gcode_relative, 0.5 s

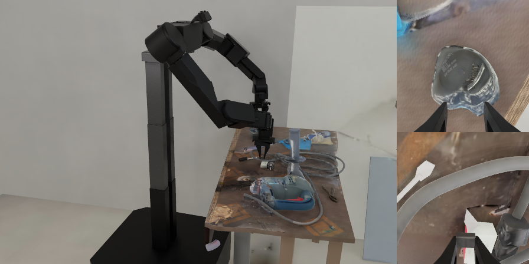R 469 111 37, -2 -7 -100, 100 8 -2, 16. L 398 444 117, 6 -13 -99, -91 -42 0, 33. Base. Camera 698 -1629 792, -28 90 -34, 95 30 0

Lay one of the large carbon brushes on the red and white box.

T1 G91 G1 X1.9 Y0.1 Z1.5 A-0.1 B-0.2 C-0.1 S11.7
T2 G91 G1 X0.0 Y0.0 Z0.0 A0.0 B0.0 C0.0 S34.2
